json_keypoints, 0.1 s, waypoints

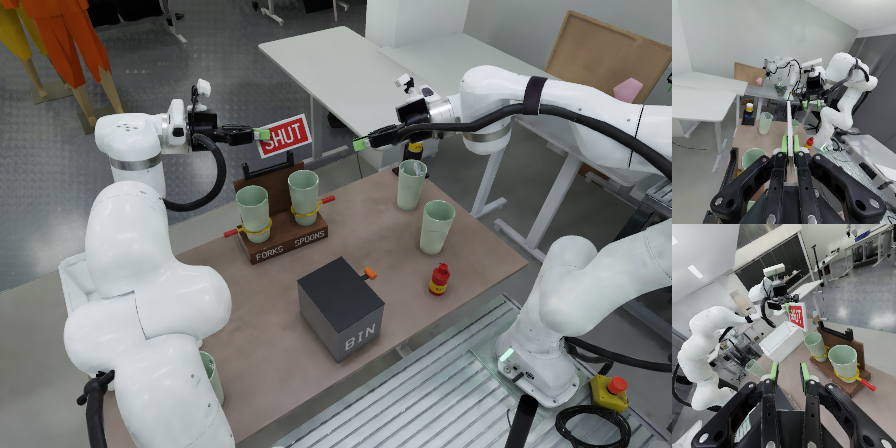R 468 -143 418, 42 86 -30, 72 -51 -46, 34. L 608 32 429, -31 -94 -15, -90 25 35, 7. Camera -182 337 982, 59 -38 -72, -54 -84 1
{"right": {"points": [417.6, -245.6, 454.6, 448.1, -128.8, 430.9, 487.4, -156.8, 405.9]}, "left": {"points": [645.8, 144.4, 446.6, 596.1, 35.1, 433.6, 620.3, 28.5, 424.1]}}

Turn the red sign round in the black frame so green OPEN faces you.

{"right": {"points": [412.5, -232.7, 457.3, 439.1, -112.6, 454.8, 480.7, -134.6, 427.9]}, "left": {"points": [620.8, 143.2, 456.3, 565.5, 36.6, 447.8, 582.7, 30.3, 439.2]}}
